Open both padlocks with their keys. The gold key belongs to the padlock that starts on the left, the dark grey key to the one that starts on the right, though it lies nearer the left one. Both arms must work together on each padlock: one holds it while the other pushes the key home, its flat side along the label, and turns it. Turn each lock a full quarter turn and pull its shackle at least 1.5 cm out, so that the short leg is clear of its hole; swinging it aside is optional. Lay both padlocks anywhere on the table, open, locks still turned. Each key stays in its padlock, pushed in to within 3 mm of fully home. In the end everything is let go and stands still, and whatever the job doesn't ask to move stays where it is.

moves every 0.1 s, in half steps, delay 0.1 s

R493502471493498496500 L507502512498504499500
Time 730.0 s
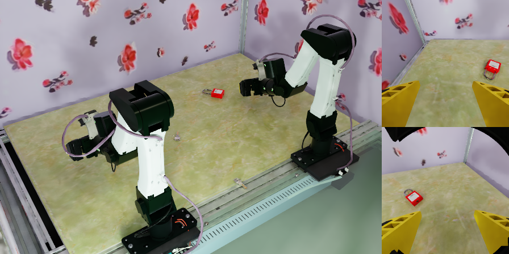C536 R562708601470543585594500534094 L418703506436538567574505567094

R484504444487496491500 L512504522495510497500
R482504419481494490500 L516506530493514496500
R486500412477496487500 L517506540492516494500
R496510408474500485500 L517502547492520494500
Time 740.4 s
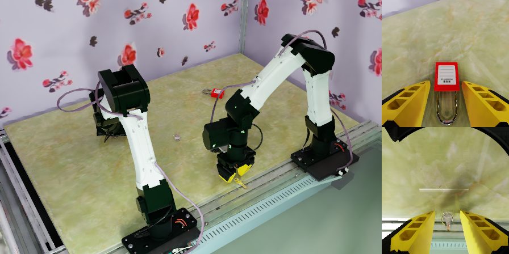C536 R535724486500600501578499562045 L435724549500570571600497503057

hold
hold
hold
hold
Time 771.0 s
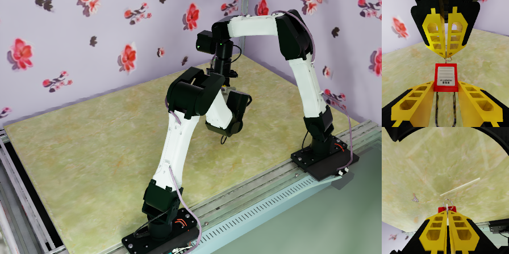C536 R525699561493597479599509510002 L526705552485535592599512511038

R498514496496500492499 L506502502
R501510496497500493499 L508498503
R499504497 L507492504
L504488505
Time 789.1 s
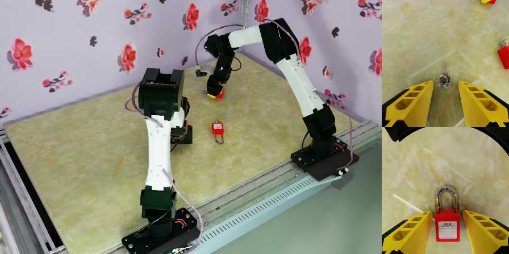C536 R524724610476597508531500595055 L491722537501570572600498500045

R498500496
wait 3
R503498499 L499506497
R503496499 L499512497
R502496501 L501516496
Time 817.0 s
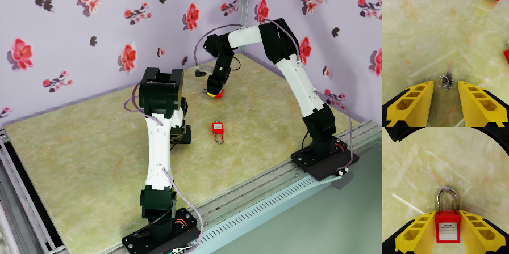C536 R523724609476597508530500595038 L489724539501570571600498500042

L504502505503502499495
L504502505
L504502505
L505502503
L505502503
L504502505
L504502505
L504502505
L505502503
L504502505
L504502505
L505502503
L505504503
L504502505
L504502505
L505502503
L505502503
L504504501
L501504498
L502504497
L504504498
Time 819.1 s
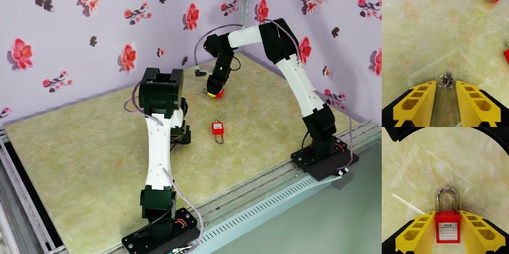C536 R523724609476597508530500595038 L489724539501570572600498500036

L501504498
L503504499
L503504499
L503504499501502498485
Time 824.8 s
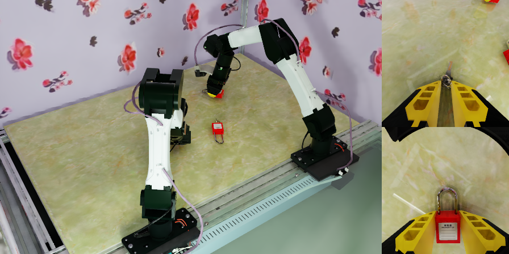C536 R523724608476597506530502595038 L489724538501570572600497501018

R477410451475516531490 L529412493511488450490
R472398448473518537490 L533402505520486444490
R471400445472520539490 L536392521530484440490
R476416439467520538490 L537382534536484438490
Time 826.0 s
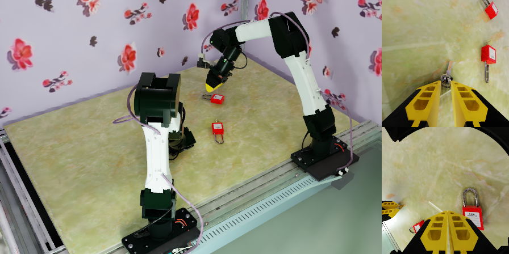C536 R518710591451585482540540582000 L496723525521574564587456522018

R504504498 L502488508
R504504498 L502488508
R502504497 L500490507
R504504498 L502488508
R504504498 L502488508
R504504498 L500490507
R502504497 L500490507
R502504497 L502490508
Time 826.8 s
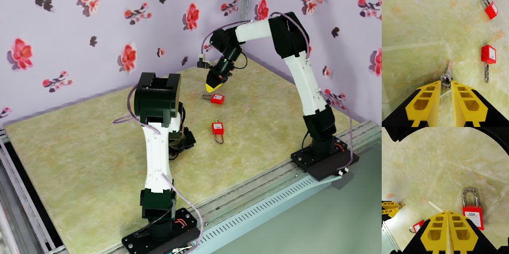C536 R518710591451585482541541582000 L496723525521574564587456522018

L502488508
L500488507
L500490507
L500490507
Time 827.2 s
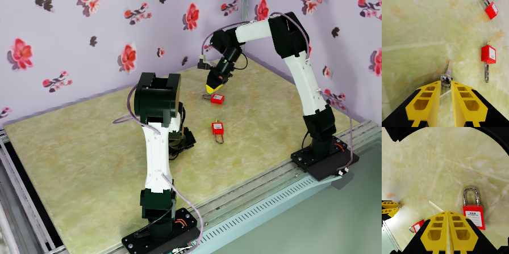C536 R518711590452586481541541582000 L496723525521574564587456522018

R504500508508498496540 L500474507
R508502513514496490540 L500458507
R516504520524492482540 L501444506
R518504524529490478518 L500432507
R518500527530488479509 L501422517508500498490
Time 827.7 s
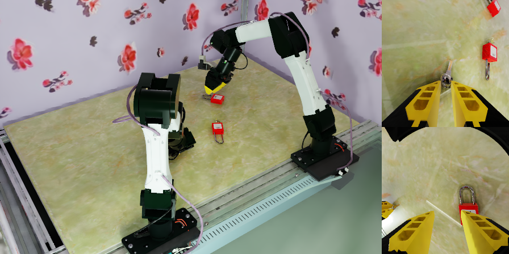C536 R520712592456589485542535584051 L496723522520576561587457524018

R508494520524490485500 L502422530516500498490
R508492520527488484500 L504418538521500497490
R509490523527488484500 L505412544526500498490
R511488524530488484500 L504404548528500497490
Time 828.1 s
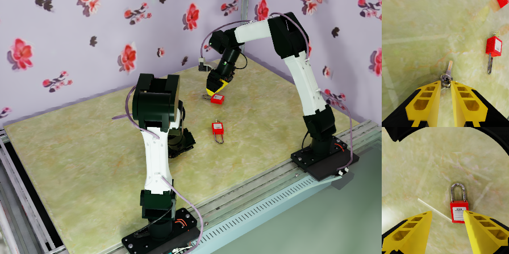C536 R523714594464593492542523588056 L496723519520581556588460527018

R506486523527490484500 L504404553528500497490
R506484523529490485500 L505404558531500497490
R508484524529488485500 L506402564534500496490
R508482524529488485500 L505400565537500495490
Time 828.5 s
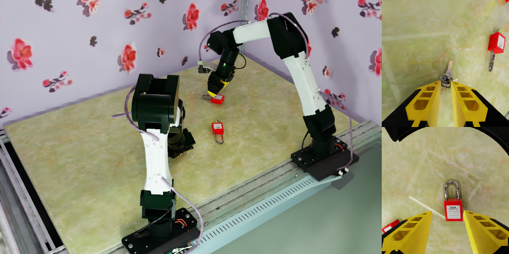C536 R525716596472596499540512591056 L496722516520583552588461529018

R506480520524492489500 L505402565538500496490
R502478516518494495500 L505402568538498496490
R497478512516494498500 L504402570541498496490
R495476511513496499500 L506402571541500496490
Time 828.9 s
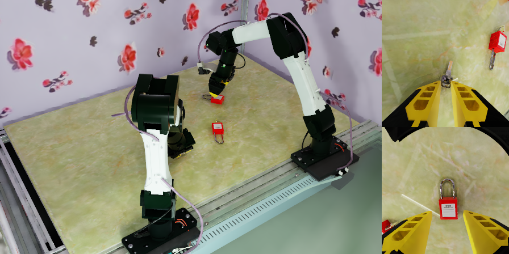C536 R526716597478597504538505593056 L496722516520584551588462529018

R493476510512496500500 L506402571541500496490
R493476510511496502500 L505408568538500496490
R493476507511496502500 L504428555531500497490
R493478507509498504500 L503456535521500497490
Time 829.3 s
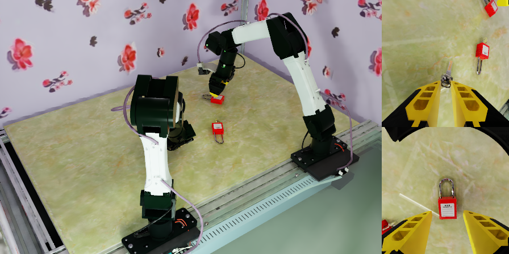C536 R527716598479598506537502593056 L496714521520578559587458525018

R493484507507498504500 L500480522513500499490
R497494505 L500488514508500498490
R501504503 L500492512507500500490
R502506501 L500494507
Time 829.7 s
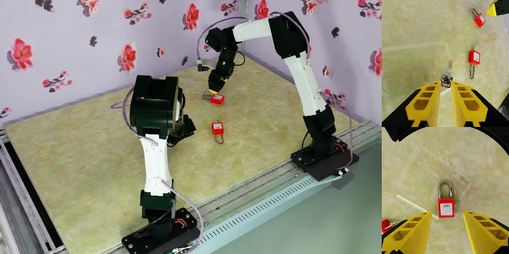C536 R525713599477597509535499594056 L496710524521574564587457522018

R503506499
R503506499
R503506499
L499504497
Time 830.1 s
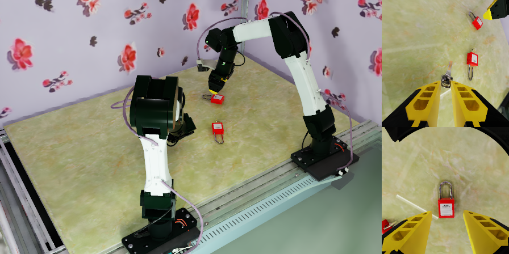C536 R526713599477597509535499594056 L496710525521573565587456522018

L499502497
L499504497
L499502497
L499504497
L499504497
L499504497
R494520498
R489534498 L499504497
R488542500 L499502497
R487546501 L499502497
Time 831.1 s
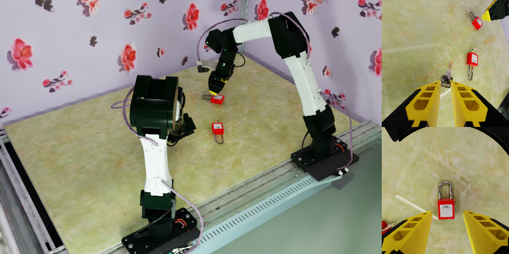C536 R525714599477597510535499594056 L496710525521573565587456522018

R488548500
R491554496493500496500 L499502497
R493556493494500494500 L499502497
R493554493494500494500
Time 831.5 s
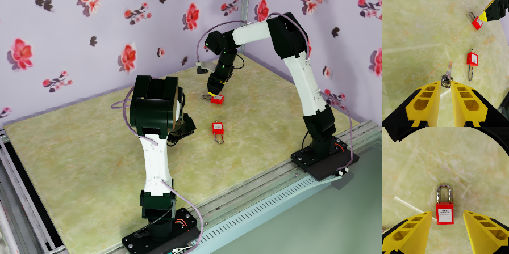C536 R524717600476596511535498594056 L496710525521573565587456522018

R493548493495500497500
R493548496495500497500
R496548495494500494500
R497544493494500494500
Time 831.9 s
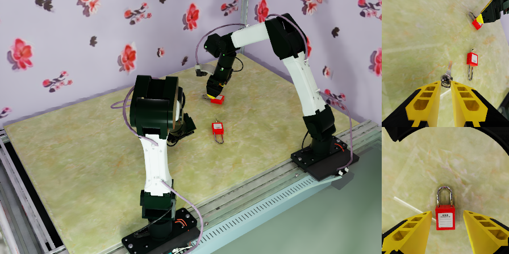C536 R524719600475596511535498594056 L496710525521573565587456522018

R498538492493502496500
R497534493493502496500
R498532492493500496500
R498534492494500494500
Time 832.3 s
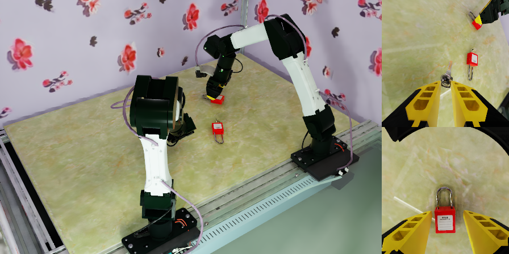C536 R523721600476596511535498594056 L496710525521573565587456522018

R498528492495500497500 L499504497
R498514496
hold
hold
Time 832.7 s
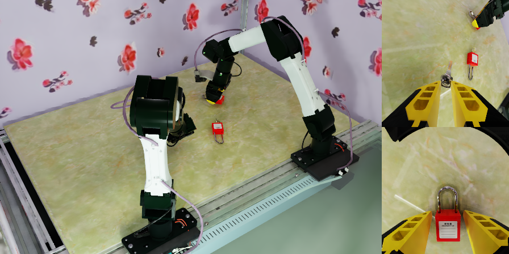C536 R523725599478597509534500594056 L496710525521573565587456522018

hold
hold
R500498500500502500460
R498498499500502500460
R500498500500500500463
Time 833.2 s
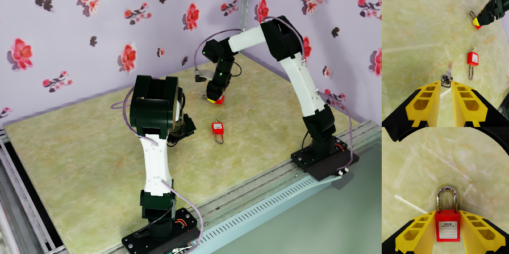C536 R523725599477597509535500594038 L496710525521573565587456522018

R500498500500500500463
R498498499500500500463
hold
R496484495496502502490 L506494502503498492490
R493470488493502507490 L512486500505496484490
R488442475483508518490 L517476504510490473490
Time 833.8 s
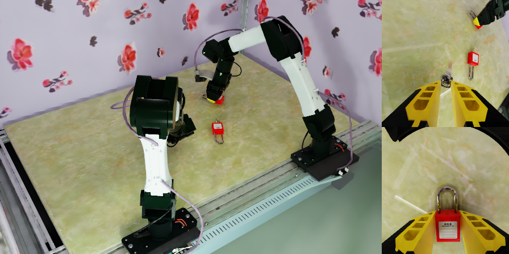C536 R523724599477597509535500593038 L496710524521573565587456523018

R482416462474512528490 L521462509514488464490
R483416467478512526490 L518464512514490468490
R479404460475512531490 L523460515515490467490
R474394456473514537490 L529458514517490463490
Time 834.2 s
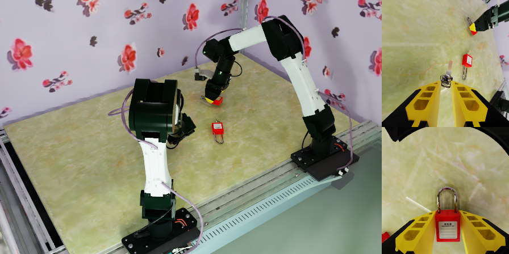C536 R521722594471596500539512591038 L497708524525568569579445527017

R470390447470518542490 L536456511519490457490
R471392442466520545490 L542450513521490454490
R474400437463520545490 L545444515524490453490
R472406441464520548490 L544440517525490452490
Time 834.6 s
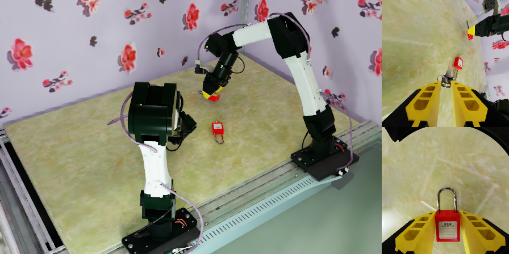C536 R517713587457590489544531584038 L499704524530560575565430529017

R465406441464518551490 L545438515525492452490
R458400444466518555490 L547436516525492452490
R455394449468518556490 L545434515526490453490
R454390450470518557490 L545432515526490453490
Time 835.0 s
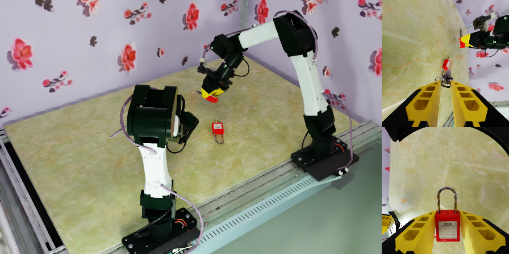C536 R515708577442578478547554570038 L503700525534547581547416529017

R454388453470518557490 L541432515528488454490
R451386451470516560490 L535430516528486454490
R450384448470514560490 L532432516528484454490
R450382448472514561490 L529436517525482454490
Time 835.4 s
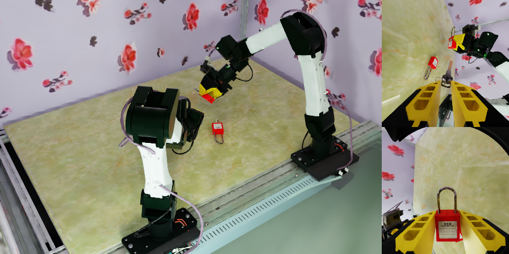C536 R511701570426562475544573552038 L509693525538531587526406523017

R451378451472514561490 L523442523524482453490
R453376455475514560490 L517448528521482454490
R461384472488510552490 L508458524518486466490
R465380472489510553490 L508454527518486466490
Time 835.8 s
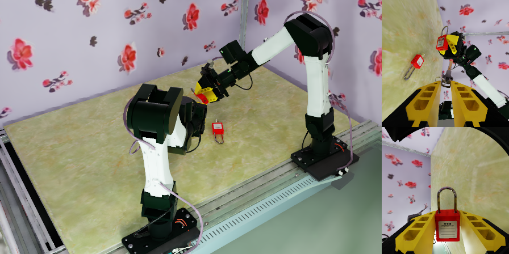C536 R506696561414544474536588531038 L512687527536517592505401516017

R465376470487512556490 L510448533520486463490
R473384468490510551490 L512458529517488471490
R477392477496508546490 L508462527514492478490
R483394493504508541490 L508458524517494485490
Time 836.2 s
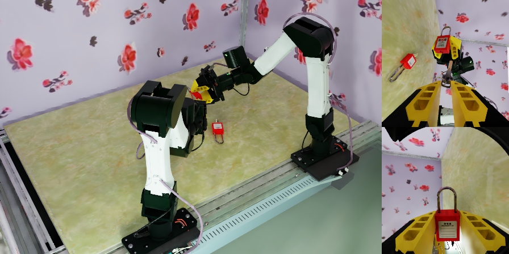C536 R502691555407528475525595517038 L512685530532509594490401513017

R488402500506510538490 L508460524515496488490
R491412496507510533490 L509468523513498492490
R493422496509508530490 L510472521512498493490
R496426499511506527490 L510474518511498495490
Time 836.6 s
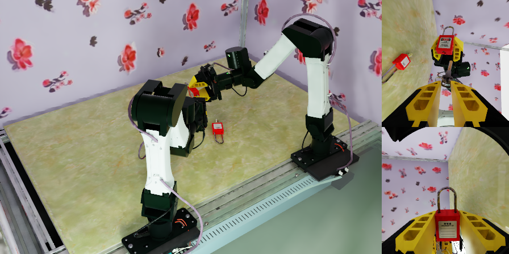C536 R500686554405519477517598511038 L511683531530505595486402510017

R498432503513506523490 L510478518509498497490
R499438504515506522490 L511478517509500497490
R499442504516504520490 L511478517509500497490
R501442503516504520490 L509480511509500497490
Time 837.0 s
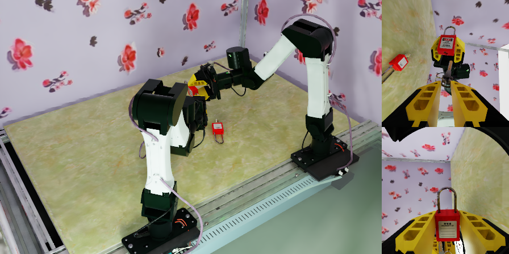C536 R500684554404516478515598509038 L511682532530504595485402508017

R501446503515502517490 L507488504
R502456501512502515490 L503494502
R500476500506502509490
R500496500
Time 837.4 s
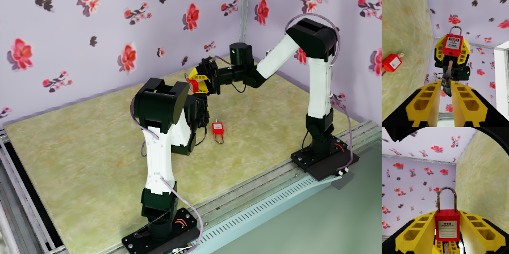C536 R500677554403510480507599515038 L512679533530500595483402505017

R500506500
R500506500
R499506502 L501504498
R499506502
R499506502
R500506500
R500506500
R500506500
R500506500
R500506500 L494504501501504498490
R500504500 L491504503502508497490
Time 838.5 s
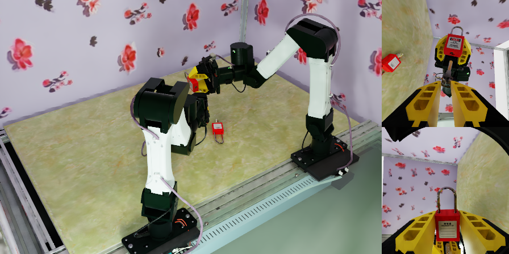C536 R500676554402509480506599516038 L512679533530499595483402505017

R500504500 L487502506506512494490
R500504500 L485498505508516491490
R500504500 L489492505509514494490
R500504500 L497486505508512496490
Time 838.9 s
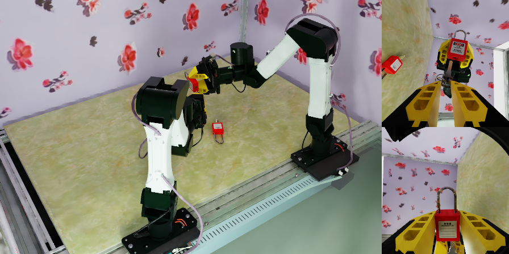C536 R500676554402509480506599516038 L510682535532498595481402505017

R500504500 L502482504507510497490
R500504500 L499482504506508499490
R500504500 L497488505503506499490
R500504500 L496492502
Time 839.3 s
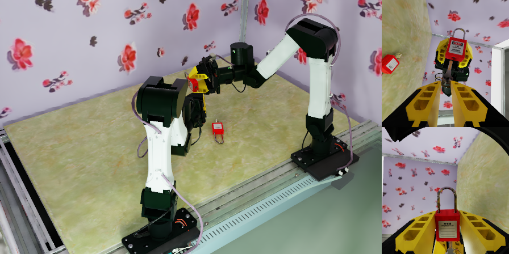C536 R500676554402509480506599516038 L511680535535496594480402503017

R500504500 L496494502
R500504500 L496496502
R500504500 L496496502
R500504500 L497496501
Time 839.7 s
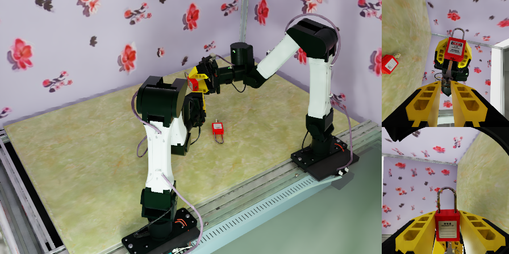C536 R500676554402509480506599516038 L510680535536496593480402503017

R500504500
hold
hold
hold
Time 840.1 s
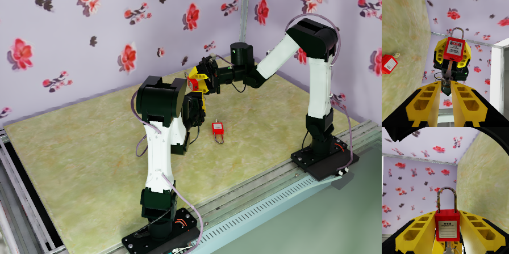C536 R500676554402509480506599516038 L510680535537495593480402503017

hold
L498498503
L496498507
L493498510
L493502510
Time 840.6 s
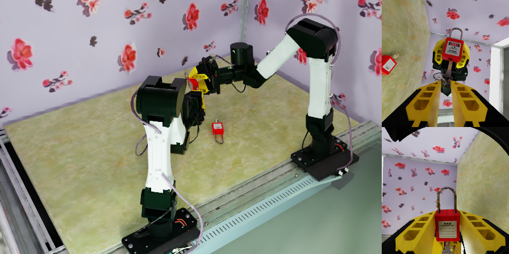C536 R500676554402509480506599515038 L510679536537494593479402502017

L495506511
L494506513
L492504516
L491504518
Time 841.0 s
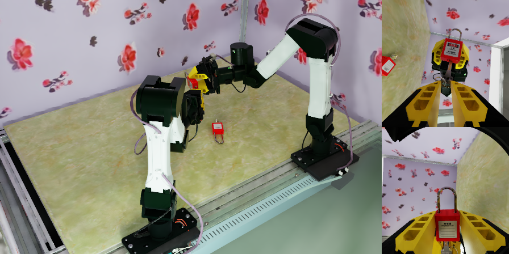C536 R500676554402509481507599515038 L509679537538495592479402503017

L492502516
L495502511
L496502507
L496502507
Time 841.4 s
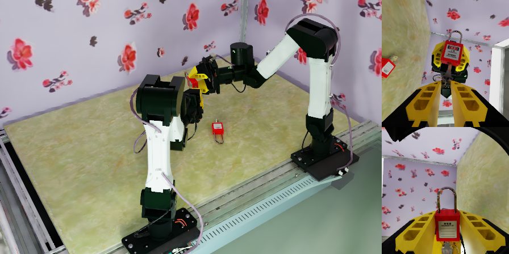C536 R500676555402509482507599515038 L509679538538496592479402504017

L497502505
L496502507
L497502505
L497502505
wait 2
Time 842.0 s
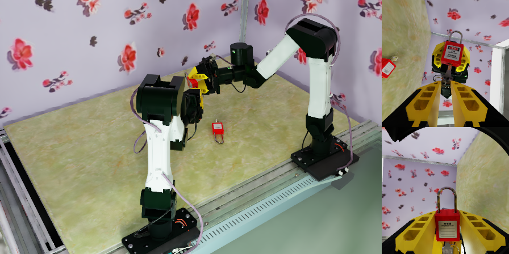C536 R500677555402510482507599515038 L509679539538496592479402504017

R501498496
R501498496
R501498496 L494496506
L494496508
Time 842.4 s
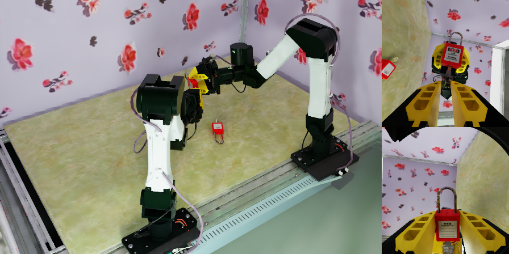C536 R500677554402510480507599515038 L508679540537496593479402504017

L494496513
L492496516
L493494514
L494496513
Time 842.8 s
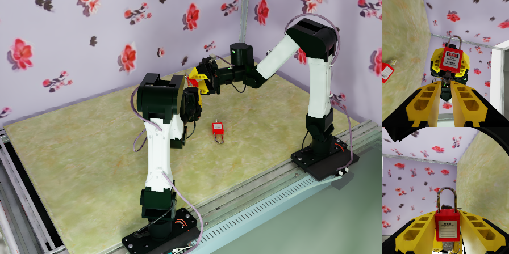C536 R500677554402510480507599515038 L507679542537495593479402503017

L493496510
L495496511
L494496508
L496494507
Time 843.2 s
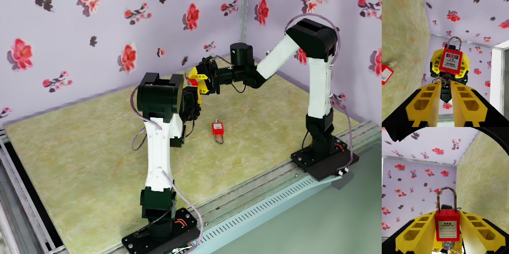C536 R500677555402510482507599515038 L507679543537496593479402504017

R501498496 L496494507
R501498496 L497494505
R501498496 L497494505
R499498494 L495494504
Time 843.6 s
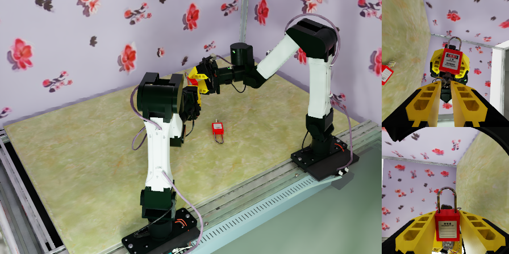C536 R500677555402510482507599515038 L507679543538496592480402504017

R500498493 L495496504
R500498493 L496496502
R500498493 L496496502
R500498493 L496496502
